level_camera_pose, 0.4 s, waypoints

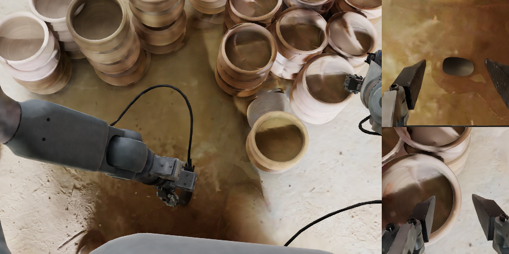R 400 968 410, 14 86 49, 97 -1 -26, 45. L -9 1117 180, 42 90 -9, -23 1 -97, 66. Camera 1197, 0 96 30, 100 0 0
R600742353514586549597499474045 L498779295542590491477501403066

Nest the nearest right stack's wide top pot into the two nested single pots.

R601742353515587548596498473044 L495780294541590490475500403067
